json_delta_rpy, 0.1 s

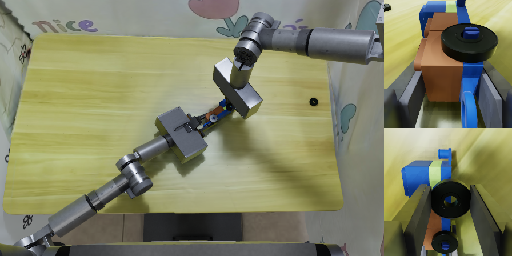R 468 -121 71, 0 0 -100, -83 -56 0, 24. L 441 -58 23, 53 -78 -34, -83 -56 0, 27. Camera 87 2 995, 32 0 -95, -1 -100 0

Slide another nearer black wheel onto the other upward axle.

{"right": {"position": {"x": -0.4, "y": 0.1, "z": -0.1}, "grip": 0.15}, "left": {"grip": 0.17}}
